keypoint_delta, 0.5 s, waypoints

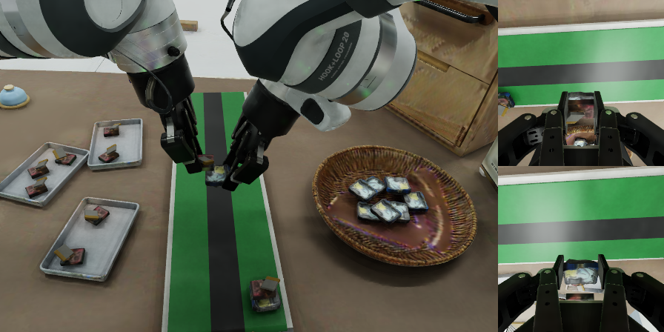R -16 406 446, -43 90 -2, 5 0 -100, 42. L -70 374 444, 24 97 2, -5 0 100, 31. Camera 516, 2 66 75, 100 -3 0

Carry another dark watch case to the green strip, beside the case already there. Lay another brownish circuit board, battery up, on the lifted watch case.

R501499498502500459498500541 L516505501501500469498499530
